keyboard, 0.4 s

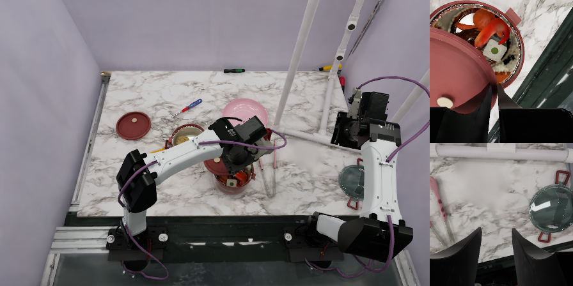R 415 749 433, 13 83 54, 97 -1 -23, 39. L 77 821 358, 30 95 9, 42 -4 -91, 8. Camera 972, 1 87 49, 100 -1 0

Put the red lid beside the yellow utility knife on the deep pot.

R> x1 L> d18 f8 s17 i1 j1 x8
